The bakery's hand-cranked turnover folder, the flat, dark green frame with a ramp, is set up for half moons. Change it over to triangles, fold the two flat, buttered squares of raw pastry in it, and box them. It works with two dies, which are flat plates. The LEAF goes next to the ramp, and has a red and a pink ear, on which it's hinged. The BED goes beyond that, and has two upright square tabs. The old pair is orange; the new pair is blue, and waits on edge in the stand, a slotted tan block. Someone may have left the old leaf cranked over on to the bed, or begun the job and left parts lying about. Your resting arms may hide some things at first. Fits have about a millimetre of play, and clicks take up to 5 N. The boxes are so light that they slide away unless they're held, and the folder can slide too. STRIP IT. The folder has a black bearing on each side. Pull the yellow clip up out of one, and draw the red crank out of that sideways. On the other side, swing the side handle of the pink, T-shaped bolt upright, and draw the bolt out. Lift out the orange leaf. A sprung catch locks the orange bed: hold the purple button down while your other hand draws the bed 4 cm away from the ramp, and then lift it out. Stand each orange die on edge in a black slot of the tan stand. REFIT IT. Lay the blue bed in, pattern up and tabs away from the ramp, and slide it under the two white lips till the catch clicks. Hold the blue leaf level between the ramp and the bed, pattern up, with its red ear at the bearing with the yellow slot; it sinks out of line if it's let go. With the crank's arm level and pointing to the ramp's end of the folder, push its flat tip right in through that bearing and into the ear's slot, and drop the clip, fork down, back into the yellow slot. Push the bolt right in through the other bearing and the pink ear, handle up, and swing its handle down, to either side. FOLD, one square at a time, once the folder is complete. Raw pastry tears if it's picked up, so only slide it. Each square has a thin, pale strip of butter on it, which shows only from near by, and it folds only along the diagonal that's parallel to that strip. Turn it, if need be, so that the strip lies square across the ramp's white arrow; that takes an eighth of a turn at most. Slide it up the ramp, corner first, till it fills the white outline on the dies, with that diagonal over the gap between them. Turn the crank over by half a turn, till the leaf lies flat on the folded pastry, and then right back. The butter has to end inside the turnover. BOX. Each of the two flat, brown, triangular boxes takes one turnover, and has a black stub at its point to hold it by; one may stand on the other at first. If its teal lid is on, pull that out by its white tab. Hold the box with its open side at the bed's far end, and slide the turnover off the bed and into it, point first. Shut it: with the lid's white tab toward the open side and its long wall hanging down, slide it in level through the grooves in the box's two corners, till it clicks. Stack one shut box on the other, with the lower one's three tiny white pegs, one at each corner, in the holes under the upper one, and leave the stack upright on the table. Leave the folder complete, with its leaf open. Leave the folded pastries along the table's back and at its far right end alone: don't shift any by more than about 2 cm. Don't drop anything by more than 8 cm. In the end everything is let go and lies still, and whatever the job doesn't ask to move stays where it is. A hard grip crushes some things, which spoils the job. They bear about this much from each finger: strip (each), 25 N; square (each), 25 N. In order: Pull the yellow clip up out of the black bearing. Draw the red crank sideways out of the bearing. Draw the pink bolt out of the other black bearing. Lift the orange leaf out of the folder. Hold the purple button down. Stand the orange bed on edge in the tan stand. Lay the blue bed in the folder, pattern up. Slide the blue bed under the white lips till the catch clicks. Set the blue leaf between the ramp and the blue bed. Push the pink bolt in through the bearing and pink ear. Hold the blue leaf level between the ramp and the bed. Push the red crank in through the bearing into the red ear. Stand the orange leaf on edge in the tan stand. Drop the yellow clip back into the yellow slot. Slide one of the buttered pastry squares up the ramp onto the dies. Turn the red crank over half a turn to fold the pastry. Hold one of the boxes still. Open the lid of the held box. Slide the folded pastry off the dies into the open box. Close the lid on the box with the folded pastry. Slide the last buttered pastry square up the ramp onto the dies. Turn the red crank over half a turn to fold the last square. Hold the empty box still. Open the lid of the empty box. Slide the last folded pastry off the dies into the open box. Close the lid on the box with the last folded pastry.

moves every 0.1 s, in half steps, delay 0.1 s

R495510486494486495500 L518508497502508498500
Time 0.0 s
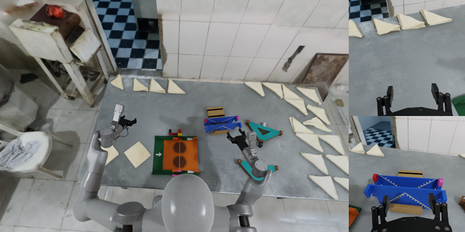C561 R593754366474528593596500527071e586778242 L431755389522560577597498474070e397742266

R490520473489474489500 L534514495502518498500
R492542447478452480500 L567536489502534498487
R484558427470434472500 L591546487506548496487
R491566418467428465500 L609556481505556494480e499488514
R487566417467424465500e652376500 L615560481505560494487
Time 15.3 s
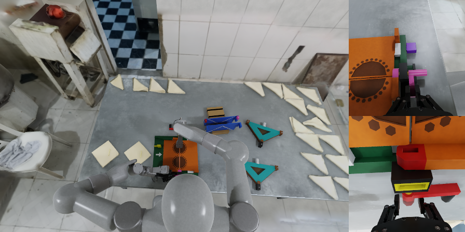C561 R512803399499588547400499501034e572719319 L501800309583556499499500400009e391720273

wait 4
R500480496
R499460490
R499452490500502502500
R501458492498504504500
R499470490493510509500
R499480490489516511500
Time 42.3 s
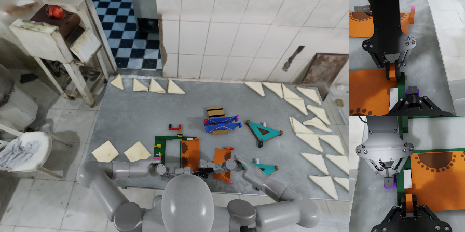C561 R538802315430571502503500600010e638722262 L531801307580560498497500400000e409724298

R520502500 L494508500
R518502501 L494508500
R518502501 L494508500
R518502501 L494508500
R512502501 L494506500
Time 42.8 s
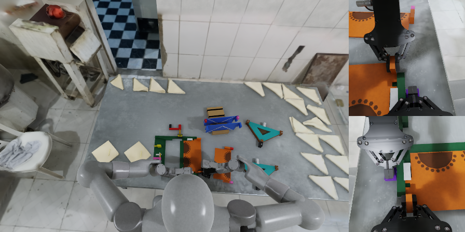C561 R542802315430571502503500600010e639720260 L531801307580560498497500400000e409724298

R512502501 L494506500
R514502501 L494508500
R512502501 L494510500
R512502501 L494510500
R514502501 L494510500
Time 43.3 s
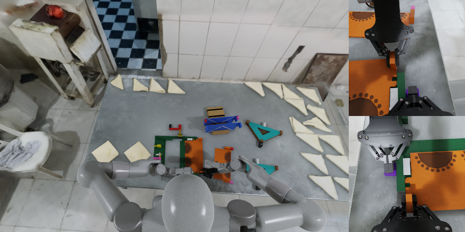C561 R545802315430571502503500600010e639719259 L531801307580560498497500400000e409724298

R510502499 L494512500
R506502500 L494512500
L494512500
L494512500
L494510500
L494508500
L494508500
L494506500
R500486500 L494490500
R500470500 L494474500
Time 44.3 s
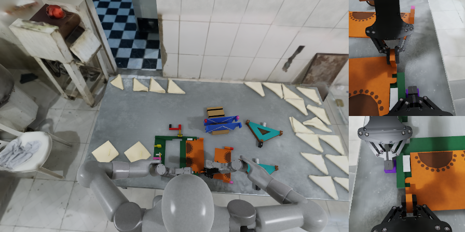C561 R546802315430572502503500600010e639718258 L530801307580560498497500400000e409723297

R498456504 L496466502
R495448506504496502491 L496464506
R495450518508494497491 L489472511
R496454526512492495491 L481478518
R502438550521482488491 L455480536502500502500
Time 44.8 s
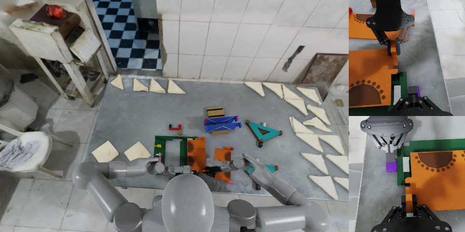C561 R548794316433574501502500600010e640715257 L528796307579562497497499400000e406719295

R508424570527472482491 L432476552502500504500
R512400599536466477491 L406472576503498508500
R515386611542462473491 L393468587503498508500
R516378619546458470491 L385466594505498508500e466476451
R514380619544458470491 L385466592503498508500e473484458
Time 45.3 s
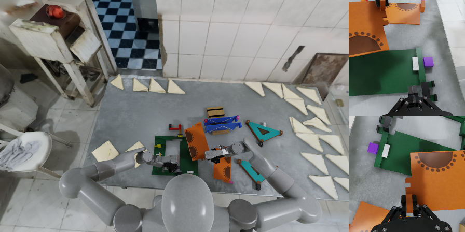C561 R555776334451587504472480594010e637716267 L507790321575566496496498400000e398711287

R522388619544458468491 L385464594502498506500
R530394618546456468491 L387464591504498506500
R550400624547456466491 L404472578505498508500
R557404628547458466491 L423476564504498506500
R564424621545458466491 L453482542
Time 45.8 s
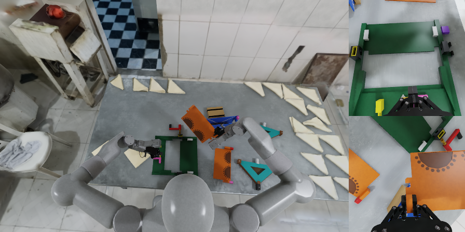C561 R566755363475594523432466565010e631706283 L480783341571570497497499400000e394708281

R568442615541458467491 L472488526
R577462612537460467491e489476513 L491492511
R579470610538460469491e491482511 L498494506
R587474607538462469491 L502496502
R589480605538462469491 L500496502
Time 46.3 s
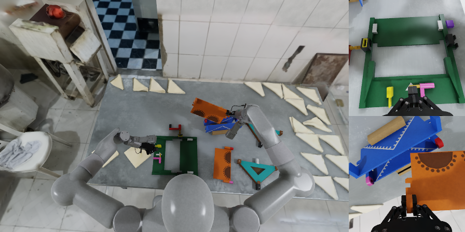C561 R588745393491586551405476523010e628701288 L475781345570571498498499400000e394707281

R578490592530466473491 L500496502
R567494583526468476491
R543496561519476484491
R525498540513484491491
R512508527509490493491
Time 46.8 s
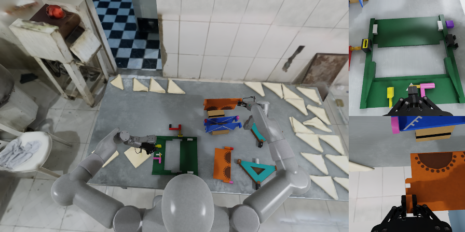C561 R608744413493573568400497494010e626704291 L475781345571571498498500400000e394707281

R506522520506492496491
R495542510504494500491
R492554505
R490566499
R490570499
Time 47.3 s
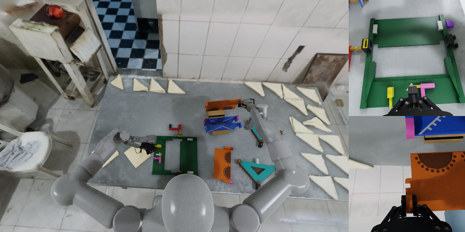C561 R611754417493570571400500490010e626707291 L475781345571571498498500400000e394707281

R488570497
R488568497
R488548499
R488528501
R488508503
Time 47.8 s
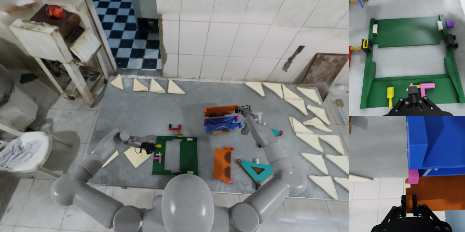C561 R611770416493571571401500490010e626711291 L475781345571571498498500400000e394707281

R488498503
R488492503
R488492503
R488492503
R488492503
R488492503
R492492503
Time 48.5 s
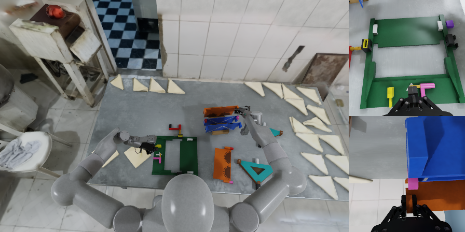C561 R610771416493571570401500490010e626712291 L475781345571571498498500400000e394707281

R496496502
hold
hold
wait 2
R502504502
R502510502
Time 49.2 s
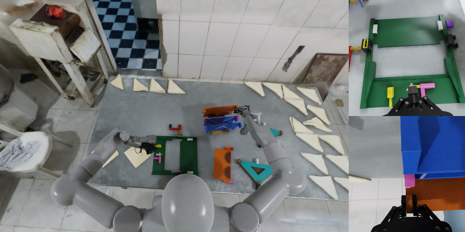C561 R609770417492570571401500489010e626712291 L475781345571571498498500400000e394707281

R502512500
R502516496
R502518496
R502520496
R502522496
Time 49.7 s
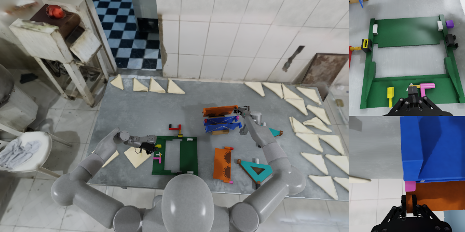C561 R609772417492570571401499489010e625712292 L475781345571571498498500400000e394707281

R502516496
R502516498
R502518498
R502518498
R502518498
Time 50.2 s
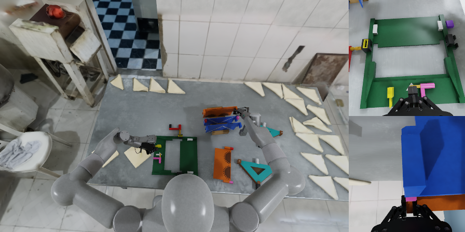C561 R609775417492570571401499489010e625713292 L475781345571571498498500400000e394707281

R502518500
R502518498
R502520498
R502520498
R500516498
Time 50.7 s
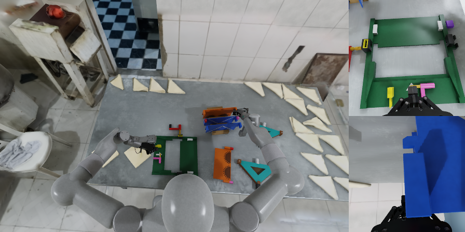C561 R610778417492570571401499489010e625714292 L475781345571571498498500400000e394707281

R500510498
R502506498
R502506498
R502506498
R502504498
R502504498
R502504498
R502504498
R502504498500500498519
R502504498500500498519
R502504498500500498516
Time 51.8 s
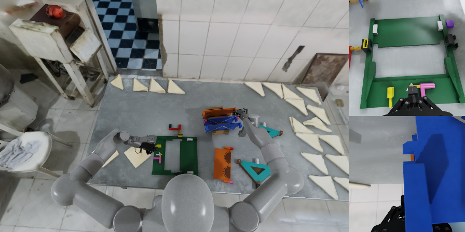C561 R610779417492570571401500489017e625715292 L475781345571571498498500400000e394707281

R500498502500500500505
hold
hold
hold
hold
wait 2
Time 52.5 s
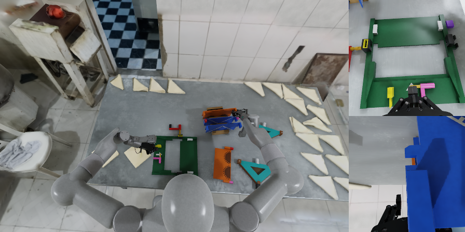C561 R610780417492570571401500489027e625715292 L475781345571571498498500400000e394707281

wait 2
R501484488
R502468476
R507452467
R509446463
R508450471
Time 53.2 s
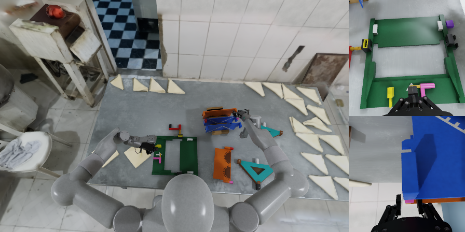C561 R610774412492571570401500489027e628713288 L475781345571571498498500400000e394707281

R507456481
R505466484
R505474482
R506484469504500500500
R507490459
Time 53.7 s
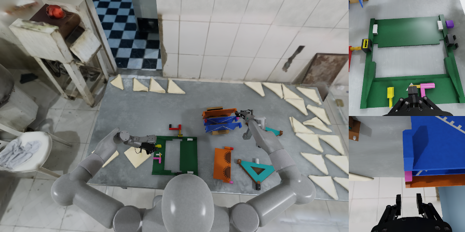C561 R610765406492570571401500488028e632710280 L475781345571571498498500400000e394707281

R514506425506502502500
R518518396510502501500
R522538398506502502500
R519548416504502500500
R512538447
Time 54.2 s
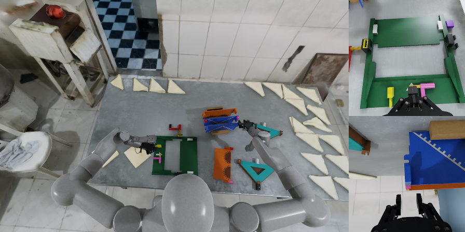C561 R613768388491564576401500489028e639709262 L475781345571571498498500400000e394707281

R509528465
R503512486
R501506492
R500502496
hold
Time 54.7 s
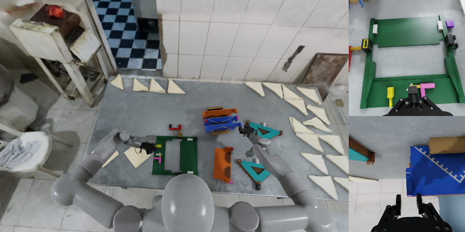C561 R614772382492564576401500489028e640709256 L475781345571571498498500400000e394707281

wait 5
R500506498504500502500
R500510496508500501500
R500516496
R498514500502500502500
R495518516
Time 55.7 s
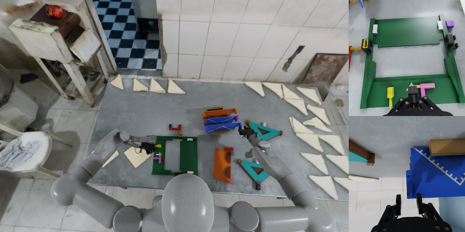C561 R614773381492561579401500489028e640709256 L475781345571571498498500400000e394707281

R494526529
R492526531
R494520527
R495512514
R496504504
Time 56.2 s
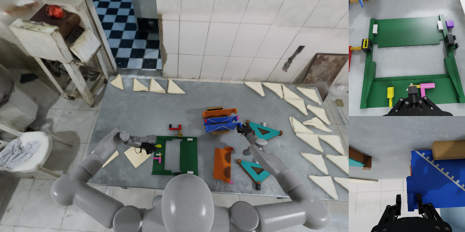C561 R613778387492561579401500490028e639711261 L475781345571571498498500400000e394707281

R498502500500500500472
R500500502500500500472
R500500500500500500483
R500500500500500500491
R500500500500500500491
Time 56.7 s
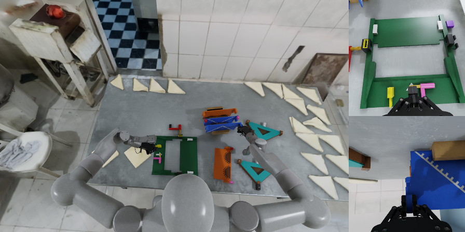C561 R613779387491561579401500490010e639711262 L475781345571571498498500400000e394707281

R500500500500500500491
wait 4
R500484500
R500468500
R500454502
R500446506
R498456502500502502491
R494464498498504504491
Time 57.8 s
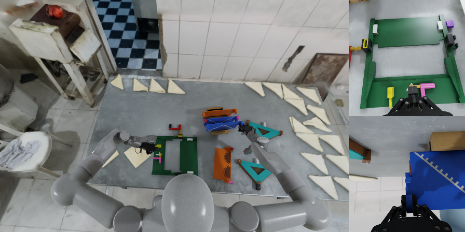C561 R613772387491562578401500490010e639710260 L475781345571571498498500400000e394707281

R489478491495508508491
R485484485491512511491
R467488467478524522491
R448488452466534531491
R426496434461538535491
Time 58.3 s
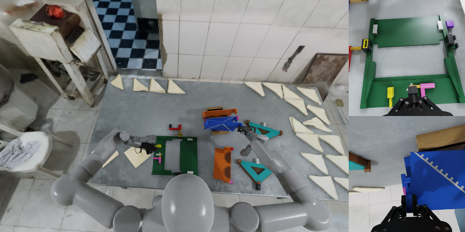C561 R608770380494572569401485507010e639709260 L475781345571571498498500400000e394707281

R413504421459542537491
R407518411457542540491
R402524408459540539491
R404530403457542538491
R404532401457542538491
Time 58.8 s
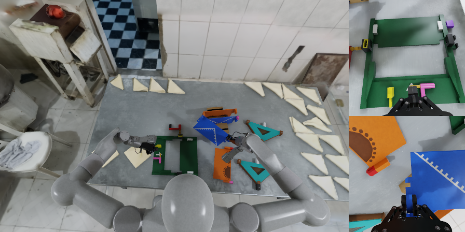C561 R586775358486591539424465554010e639709263 L475781345571571498498500400000e394707281

R404534401457540538491
R405538397455540538491
R405540397453542538491e502520494
R406540399453544540491e501520488
R416550404453544540491
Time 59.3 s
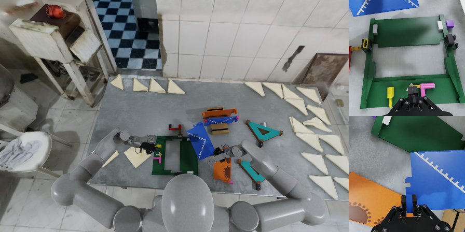C561 R561783333462592512465474590010e639711264 L475781345571571498498500400000e394707281

R429556413453544538491
R448548434460536531491
R464540447468528525491
R479526470481518516491
R490518481489510507491
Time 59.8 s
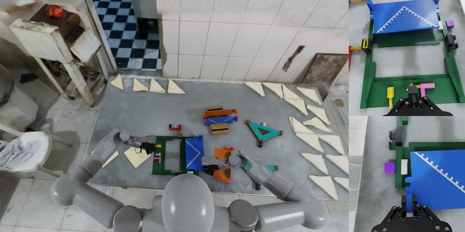C561 R546793316438579499500502600010e639714261 L475781345571571498498500400000e394707281

R496506494494504504491
hold
hold
hold
hold
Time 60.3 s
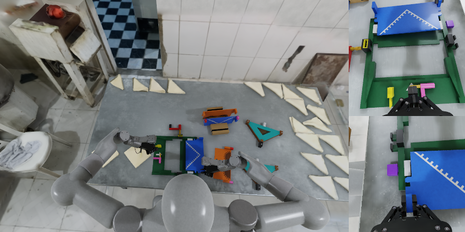C561 R545795315436577498503505600010e639714261 L475781345571571498498500400000e394707281

R498504496500500502491
R498508496502500506491
R500510496
R502512500
R502512502
R500514502
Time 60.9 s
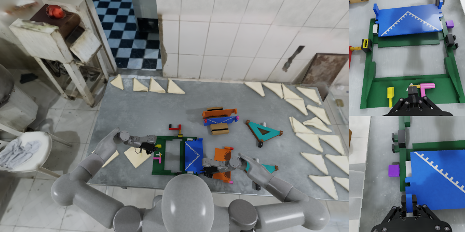C561 R545796314434575498503505600010e639714260 L475781345571571498498500400000e394707281

R500510504
R500506506
R500508506504500500491
R500512502506500500491
R500508498
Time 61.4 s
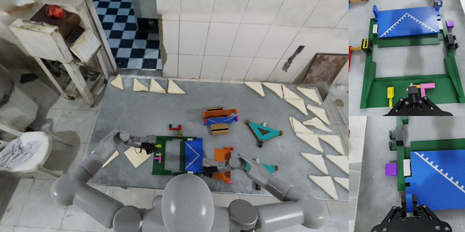C561 R545799315434575500503503600010e639715261 L475781345571571498498500400000e394707281

R500508498504500500491
R500510500
R500508498
hold
hold
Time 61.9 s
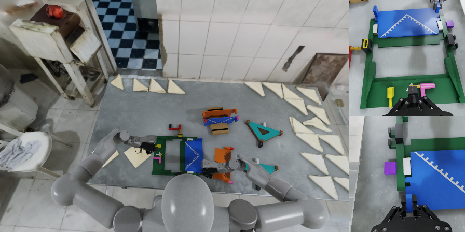C561 R545800315434575501503501600010e639715261 L475781345571571498498500400000e394707281

hold
R502502500502500500519
R502500500502500500519
R500500500500500500516
R500500500500500500505
hold
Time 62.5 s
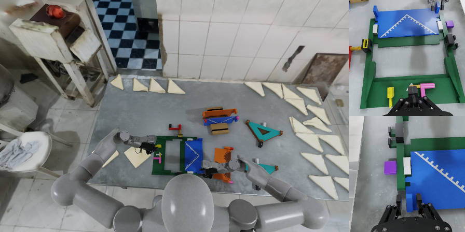C561 R545801314434575502503500600027e639715260 L475781345571571498498500400000e394707281

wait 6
R514484501 L517504489
R528468500 L534508475
R533460505 L566516450498502496500
R529462510502502496500 L589526433497502492500
R520468520501502488513 L603530415497502492500
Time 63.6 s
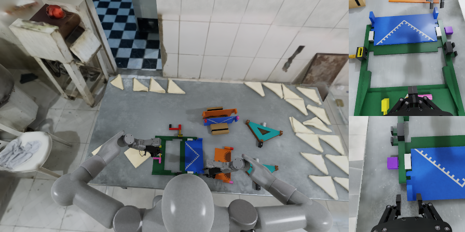C561 R550796314435576501503501600028e640713258 L484783340572570499498501400000e395708281

R510472529501500484513 L607530411497502492500
R504466554501498468539 L611530411495502492500
R506462576502498452533 L609532411495502492500
R498488595504498446522 L609530409497504492500e527550532
R496524599503498444506 L607530409497504492500e533560535
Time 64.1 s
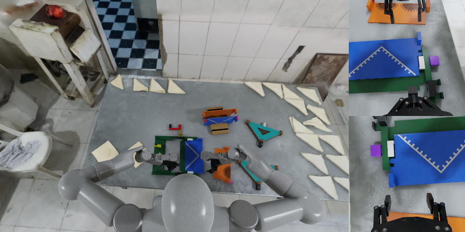C561 R555791326461592501505501600067e637714268 L511790321576565499498501400000e398714287

R490548579500496452500 L590522424495502492500
R489554563499496462500 L571518438496502494500
R493540539498498476500 L543512462
R494522523499498486500 L526508474
R499508512502498494500 L511504489
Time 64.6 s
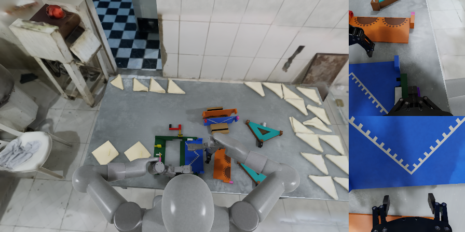C561 R556801342495600500504500600070e622718295 L529794307579561497497500400000e405723294

R498502504 L505500492
L500500498
hold
L498510498
L498518496500498498500
L498524496
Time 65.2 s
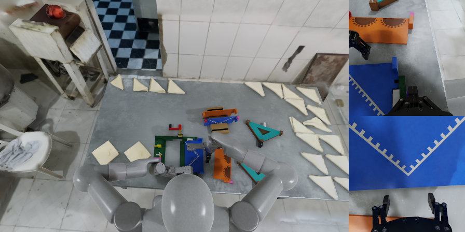C561 R555802342496600500503500600070e621718296 L530795306579561497497500400000e406724294

L498524496
L498524498
L498524498
L498524498
L500518500
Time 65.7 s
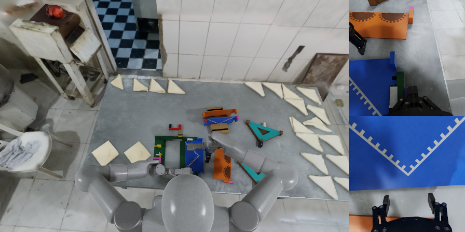C561 R555802342496600501503500600070e621717296 L529800306580560498497500400000e406727294

L500514500
L498512498
L496514498
L496512498
L494512498
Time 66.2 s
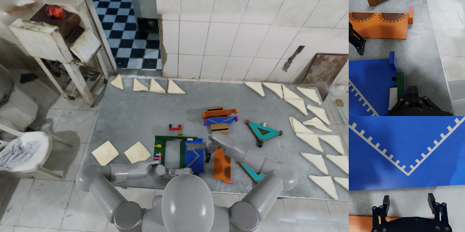C561 R555802342496600501503500600070e621718296 L530801306581559498497500400000e407728294

L494512498
L494514498
L494514498
L494514498
L492514499
L492512499
L492512499
L494512498
L494512498
L492512499
R498506500 L492510499
R496510500 L492510499
R496512498 L492510499
R496514498498502498500 L494510498
R496514498e491490511 L494512498
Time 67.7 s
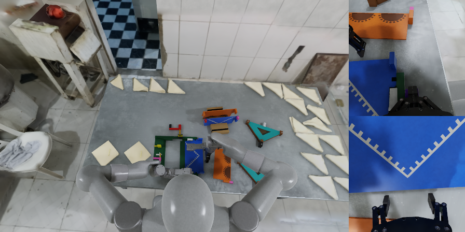C561 R555803343496600501503499600070e620718296 L530801306581559498497500400000e407728294

R496514498e493488509 L492512499
R500506504 L492514499
R498506502 L494514498
R498506500 L494514498
R498508498 L492514499
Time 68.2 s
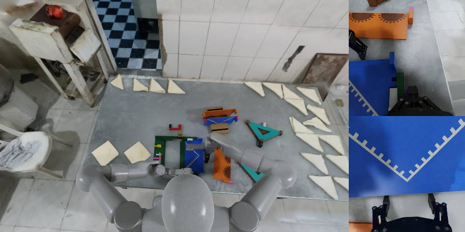C561 R555805343497600501504499600070e619717298 L530801306581559498497500400000e407728294

R500508498 L492512499
R500508498 L492512499
R500500500 L492512499
L492512499
L492512499
L492512499
L492510499
R498500496 L492510499
R494498495 L492510499
R492498495 L492510499
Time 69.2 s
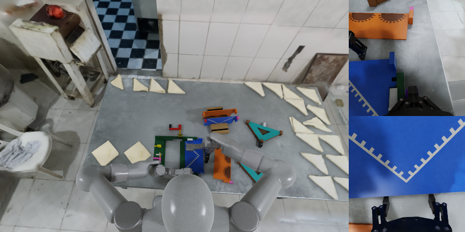C561 R555806343497600500504500600070e619717298 L530801306581559498497500400000e407728294

R492498497 L492512499
R492498499 L494512498
R492498501 L494514498
R490498501 L492514499
R490498501e496488506 L492514499
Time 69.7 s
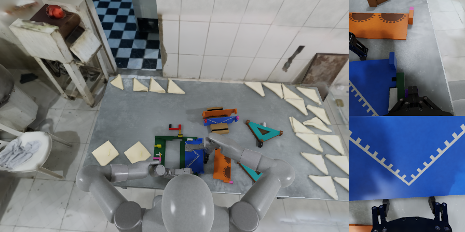C561 R553806342497600500504500600070e618717299 L530801306581559498497500400000e407728294

R492498503e496488506 L492514499
R494498504 L492514499
R492498503 L492514499
R492498503 L492514499
R492498503 L492514499
